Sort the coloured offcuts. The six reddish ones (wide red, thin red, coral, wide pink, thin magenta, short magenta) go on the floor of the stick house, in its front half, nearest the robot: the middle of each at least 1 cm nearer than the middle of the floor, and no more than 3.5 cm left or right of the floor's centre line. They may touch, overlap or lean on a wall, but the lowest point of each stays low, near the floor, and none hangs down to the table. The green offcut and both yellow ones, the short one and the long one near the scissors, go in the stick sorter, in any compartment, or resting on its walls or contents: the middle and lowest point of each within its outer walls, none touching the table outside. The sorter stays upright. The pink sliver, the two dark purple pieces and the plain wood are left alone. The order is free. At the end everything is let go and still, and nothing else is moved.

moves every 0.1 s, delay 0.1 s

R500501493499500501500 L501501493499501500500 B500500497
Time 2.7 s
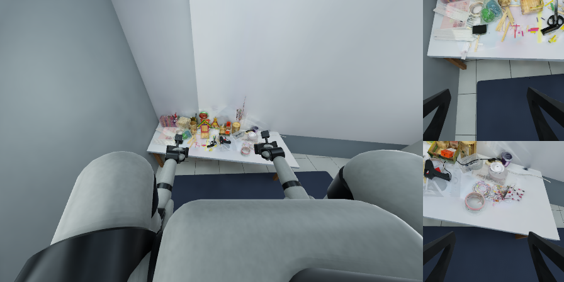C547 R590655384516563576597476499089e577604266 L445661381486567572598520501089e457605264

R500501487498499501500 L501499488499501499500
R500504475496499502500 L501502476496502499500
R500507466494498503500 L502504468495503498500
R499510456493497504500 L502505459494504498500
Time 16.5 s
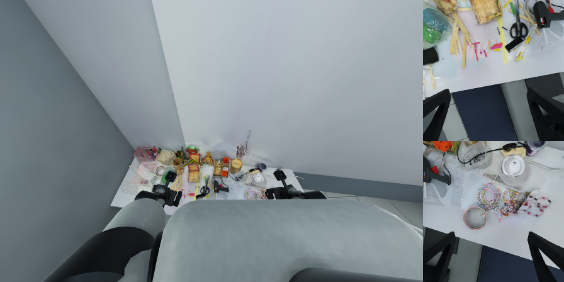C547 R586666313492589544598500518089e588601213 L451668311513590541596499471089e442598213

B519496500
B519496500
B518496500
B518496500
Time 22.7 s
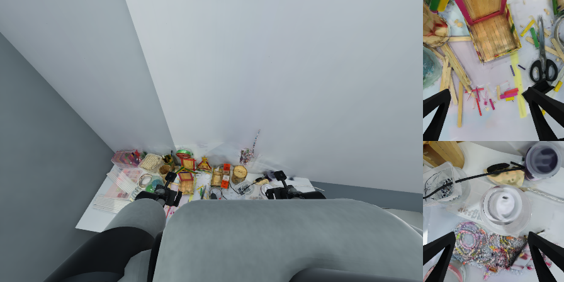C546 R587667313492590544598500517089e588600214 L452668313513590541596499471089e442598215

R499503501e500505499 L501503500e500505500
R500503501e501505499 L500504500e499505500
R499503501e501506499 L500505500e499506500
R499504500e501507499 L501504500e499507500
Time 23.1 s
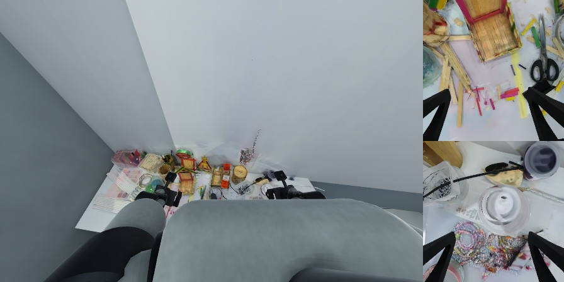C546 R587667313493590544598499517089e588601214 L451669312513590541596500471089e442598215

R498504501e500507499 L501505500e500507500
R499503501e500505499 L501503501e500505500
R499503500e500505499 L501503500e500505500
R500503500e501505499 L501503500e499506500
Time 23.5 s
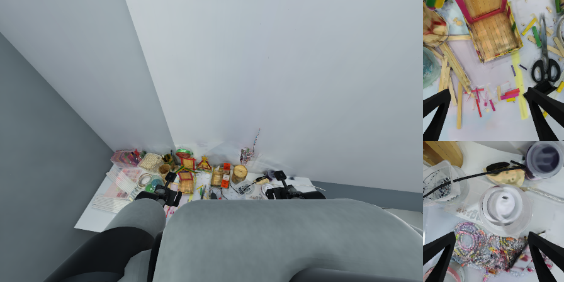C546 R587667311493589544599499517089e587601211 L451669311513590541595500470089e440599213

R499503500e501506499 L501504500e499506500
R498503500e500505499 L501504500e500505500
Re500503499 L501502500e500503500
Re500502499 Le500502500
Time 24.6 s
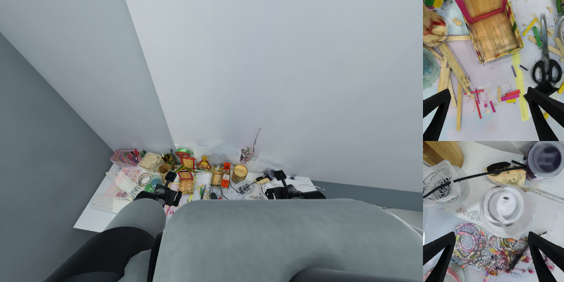C546 R586667311493589544599500517089e587601211 L451669311513590541595500470089e440598213

L494499490495498500460
L489503485492497501460
L488510479490496501462
L484518472488494501478
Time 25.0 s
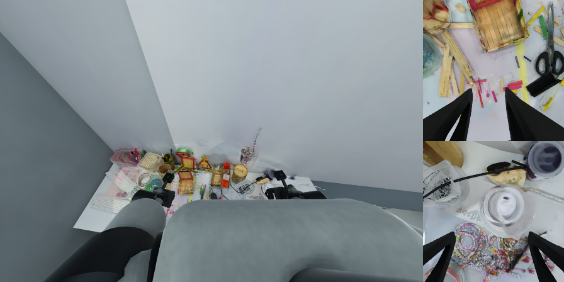C546 R586667311493589544599500517089e587601211 L448669307510593534596499474030e440598213

L479523467486493502494
L482531467485493502500e494499505
L485535473486494502500e494502511
L487534482488495503500
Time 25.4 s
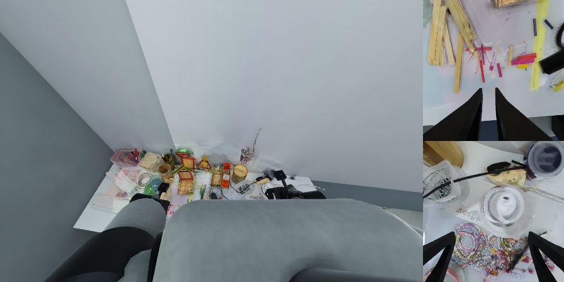C546 R586667311493589544599500517089e587601211 L441680293506599515599497483014e440598214

L489530491490495503500
L493525498492496503500
L497520502494497503500
L499512504498498502500
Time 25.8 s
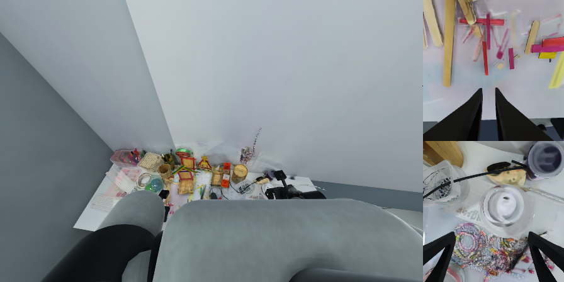C546 R586667311493589544599500517089e587601211 L438692288502600500599498489014e440601221

L499508503
L498505502e496499504
L499503501e496499503
L499500503
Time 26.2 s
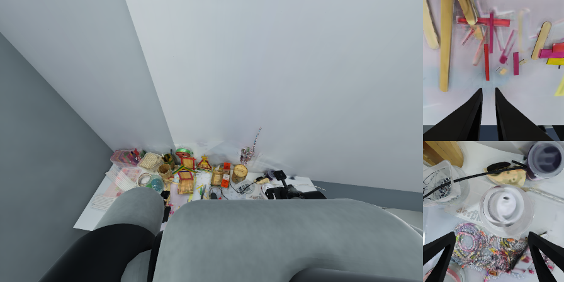C546 R586667311493589544599500517089e587601211 L438695288500600498600499491014e441602224

L499500503
L499501503
L499501503
hold
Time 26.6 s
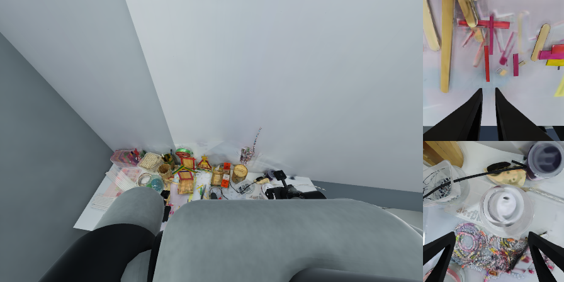C546 R586667311493589544599500517089e587601211 L437695289500600499600500491014e440602224

hold
hold
L500505499
L500509499
L499508498
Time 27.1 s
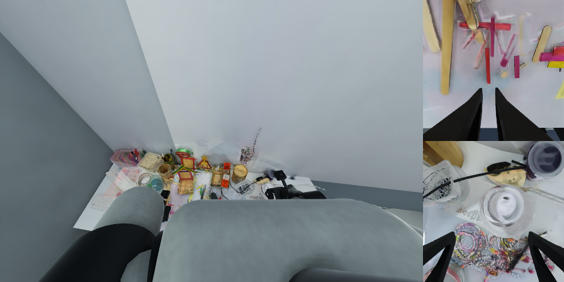C546 R586667311493589544599500517089e587601211 L437696289501600499600499491014e440602224

L500507500
L500509501
L499507501
L499505501
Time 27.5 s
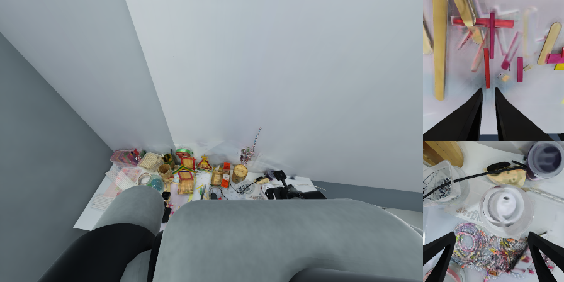C546 R586667311493589544599500517089e587601211 L437699288501600499600499491015e440602225

L499504502
L500504501
L501503501
L500502501
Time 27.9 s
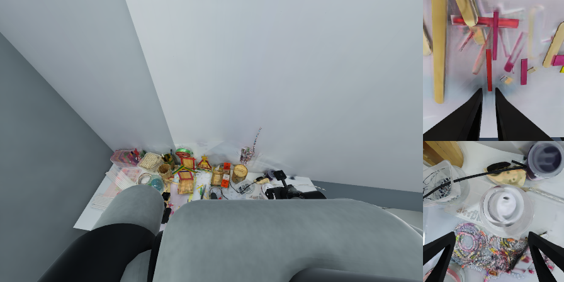C546 R586667311493589544599500517089e587601211 L437700288500600499600500491015e440603226

L500502501
L500502501
L500501501
L500501501
L501502501
L500502502
L500501502
L500501501500500500491
L500502501500500500491
hold
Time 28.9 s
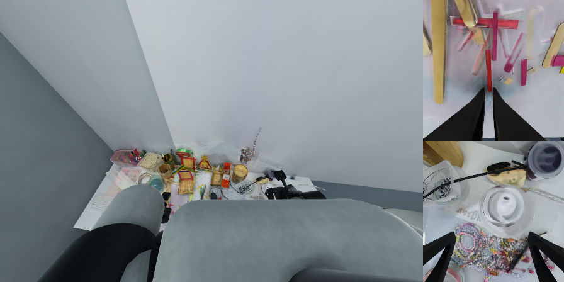C546 R586667311493589544599500517089e587601211 L437700288500600499600500491006e440603226

hold
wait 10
L501496505501505500500
L501491509501509500500
L502483516502516500500
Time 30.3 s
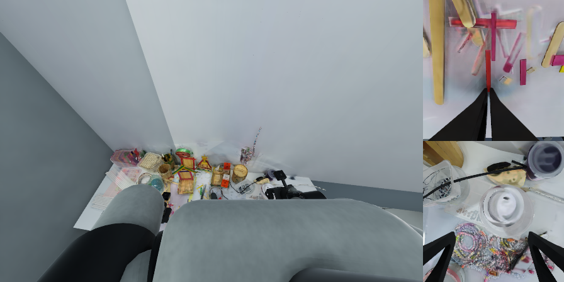C546 R586667311493589544599500517089e587601211 L437700288501600498599499487003e438601227

L499476522503521502500
L500468529503525502500
L501464531503526502500
L504466535504527502500
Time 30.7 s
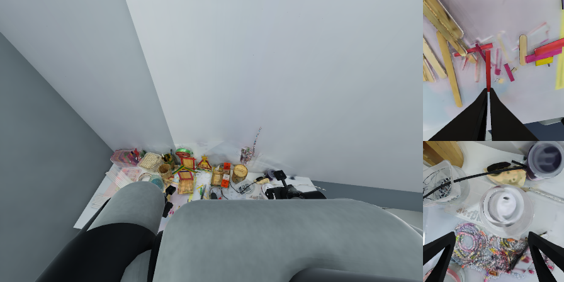C546 R586667311493589544599500517089e587601211 L439690297501600501591499459003e427593233

L505471535503527503500
L509478534503526502500
L510481537504526502500
L512492536504526503500
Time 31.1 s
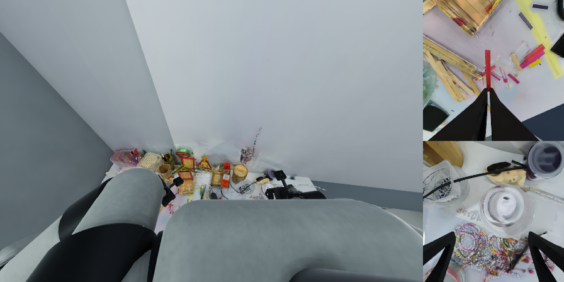C546 R586667311493589544599500517089e587601211 L444680309501600504569502427003e419582246

L513502533504526503500
L518508532504525502500
L523512529504525502500
L521517524503526502500
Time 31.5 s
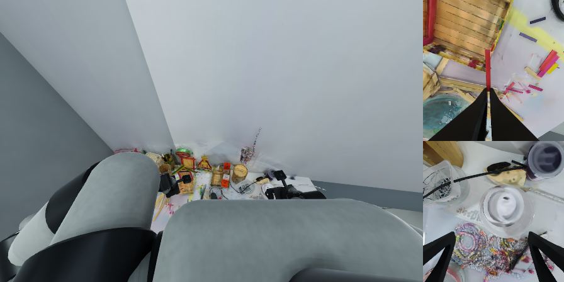C546 R586667311493589544599500517089e587601211 L450682320500600508536508407003e420580256

L518521521503526502500
L514521515503523503500
L513521511502521503500
L509517507502517502500
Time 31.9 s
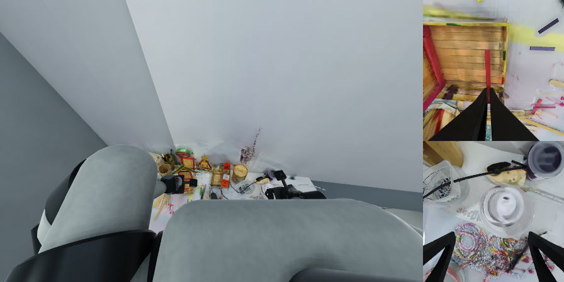C546 R586667311493589544599500517089e587601211 L456691326499599512501512401003e425583261

L504513504502513501500
L502509503501507500500
L501507503
L503502504
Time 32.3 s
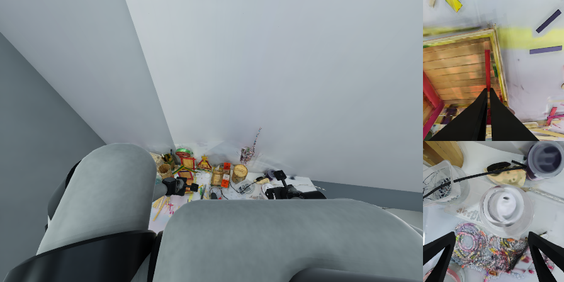C546 R586667311493589544599500517089e587601211 L457696326500599512486512402003e427585263

L503500504
L502500504
L502500503
L501500503
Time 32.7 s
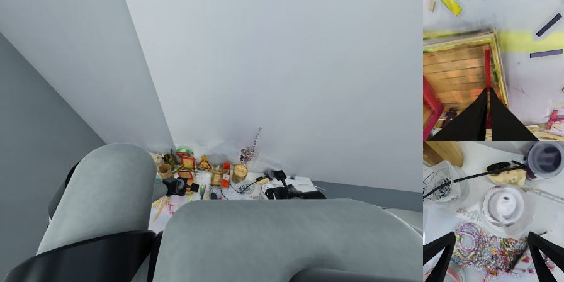C546 R586667311493589544599500517089e587601211 L457697326501599512486512402003e428586263

L501500503
L501500503
L500500502
hold
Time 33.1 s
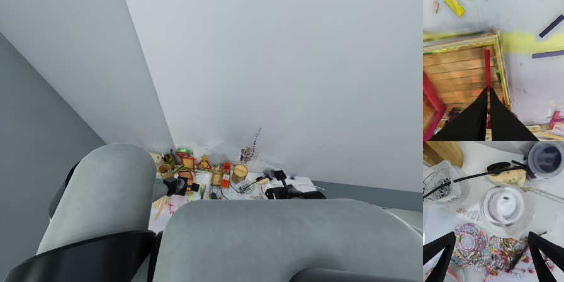C546 R586667311493589544599500517089e587601211 L458697327501599513485512402003e428586263

hold
hold
hold
L500500500500500501507
L500499500500500501507
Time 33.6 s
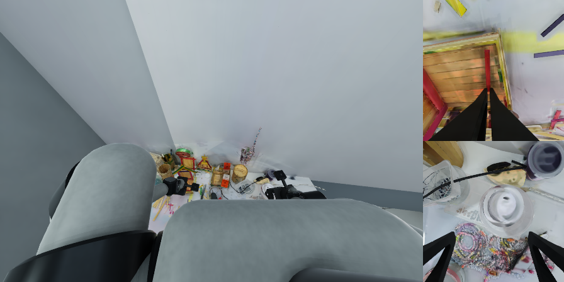C546 R586667311493589544599500517089e587601211 L458696327500599513485513402004e428586263

L501497499499500500505
L500494499
L499490499499504501500
L497488497498508502500
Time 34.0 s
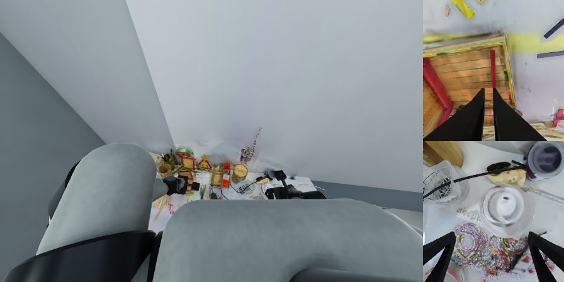C546 R586667311493589544599500517089e587601211 L458694328501599514484514402009e427585263

L494483493498514502500
L491479490498520503500
L483481483497523504500
L479484479497524504500
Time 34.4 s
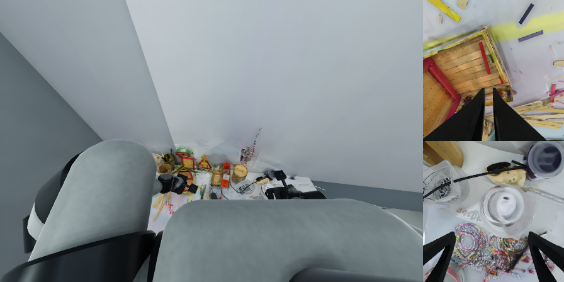C546 R586667311493589544599500517089e587601211 L457687325502599512462511408009e422577264

L478489471497524504500
L478492466497525504500
L482496460497525503500
L485499458497525503500
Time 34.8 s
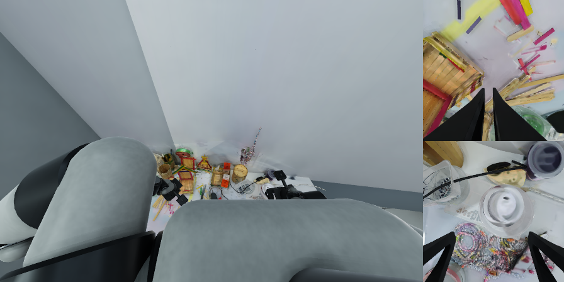C546 R586667311493589544599500517089e587601211 L449683314500600508431506427009e416566262

L490504458497525502500
L494507459496525502500
L498512464496524502500
L503517467496525501500
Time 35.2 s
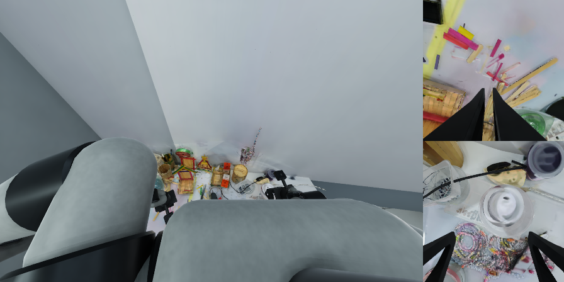C546 R586667311493589544599500517089e587601211 L445684299499600505409501458009e414561260

L503521474497523500500
L505523480497521500500
L505520488497516500500
L505517494498512499500
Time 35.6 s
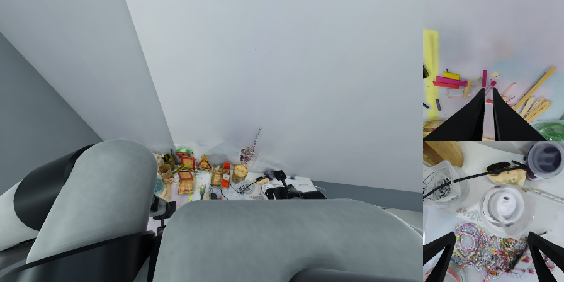C546 R586667311493589544599500517089e587601211 L445691291498600501401498489009e415565260

L504512498499506499500
L502508500
L502504500
L501502499
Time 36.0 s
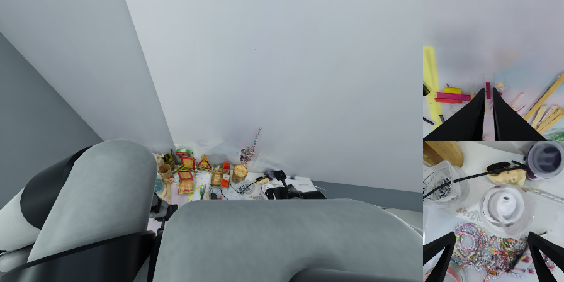C546 R586667311493589544599500517089e587601211 L446695290499600500400499496009e417569260

L501501498
L501501498
L501501498
L500501498
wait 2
L501505498500500500506
L501508496500500500506
L502507497
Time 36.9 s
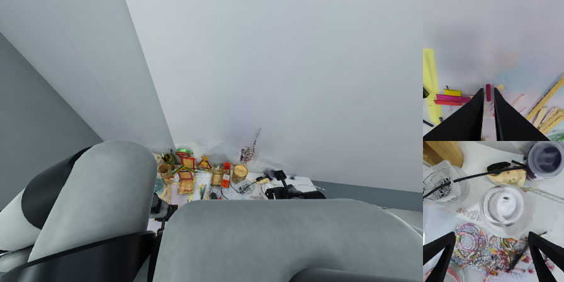C546 R586667311493589544599500517089e587601211 L446696289499600499400499497013e417570260

L501507499
L501509501
L501508501
L502506502
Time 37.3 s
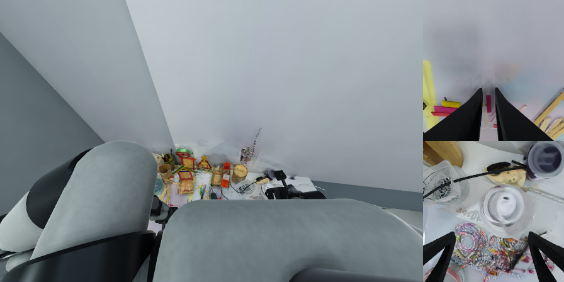C546 R586667311493589544599500517089e587601211 L447699287499600498400499497014e418572260

L500503505
L499502505
L500501505
L500501506
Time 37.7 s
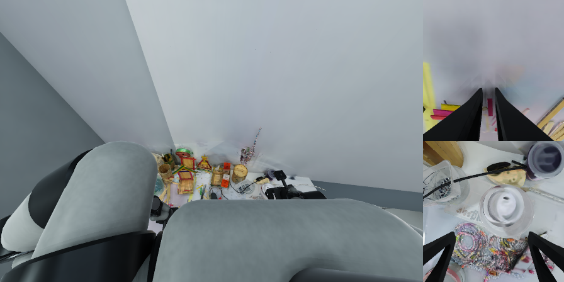C546 R586667311493589544599500517089e587601211 L447700287499600499400499497014e419573260

L500501506
L500501506
L500501505
L500501505
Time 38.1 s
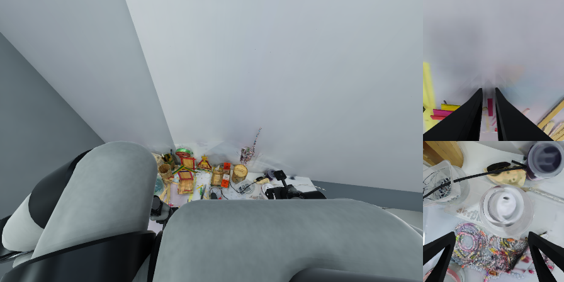C546 R586667311493589544599500517089e587601211 L447700287499600498400499497014e419573260

L500501505
L500501505
L500501505
L500501505
L500501505
L500501505
L500501509
L499501513
L499501512
L499501511
L500501510503499500500
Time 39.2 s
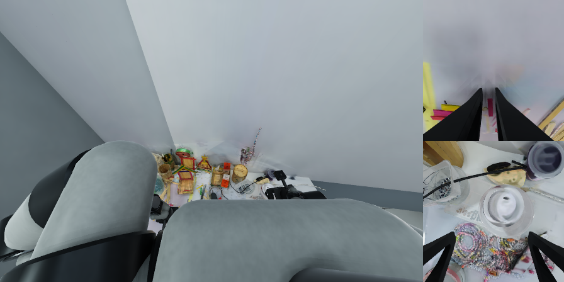C546 R586667311493589544599500517089e587601211 L447700287500600496400500498014e419574260

L500501510503499500500
L499501510503498501500
L499501511503498501500
L500501511503499500500
L500501511503499500500
L500501514503498500500
L499500518503498500500
L499501517503499501500
L500501516503498501500
L500501516504498501500
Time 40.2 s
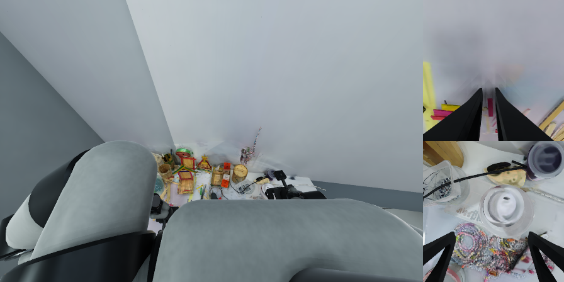C546 R586667311493589544599500517089e587601211 L447700287501600495400500498014e419574261

L500501516504498501500
L500501516504498500500
L500501516504498500500
L500501516504498501500
L500501516504498501500
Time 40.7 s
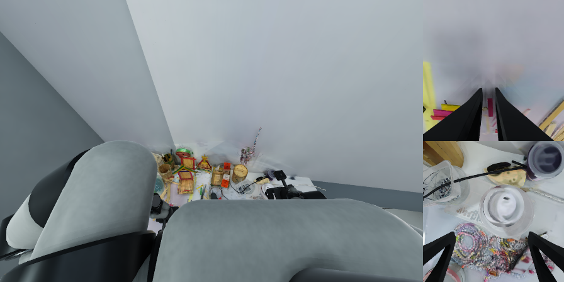C546 R586667311493589544599500517089e587601211 L447700287501600495400501498014e420574261

L500501516504498501500
L500500519504498501500
L499500523504498501500
L500500522504498501500
L499500522505498501500
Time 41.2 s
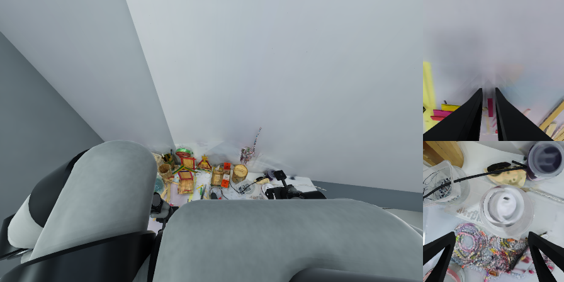C546 R586667311493589544599500517089e587601211 L447700287501600494400500499014e420574261

L500500500500500500500 B500500500
L500500500500500500500
L498500504
L499500505
